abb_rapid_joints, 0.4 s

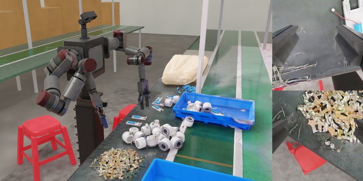R joints 137 -26 -88 -123 84 131 13, 319 -480 166, 32 -3 -95, 60 -77 23, 82. L joints 5 92 2 -74 -80 81 -78, 368 79 61, 10 -3 -99, -26 -97 0, 51. Camera 932 -1681 863, -32 88 -34, 94 34 0
T_ROB_R: MoveAbsJ [136.7,-25.8,-88.0,-123.0,83.6,130.7,12.7], vmax, fine, tool0;
T_ROB_R: g_MoveTo 81.9;
T_ROB_L: MoveAbsJ [4.7,91.6,2.0,-73.8,-80.4,81.0,-77.6], vmax, fine, tool0;
T_ROB_L: g_MoveTo 51.2;

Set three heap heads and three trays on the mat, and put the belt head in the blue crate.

T_ROB_L: MoveAbsJ [6.1,69.7,-1.2,-87.4,-80.6,80.9,-50.9], vmax, fine, tool0;
T_ROB_L: g_MoveTo 52.8;
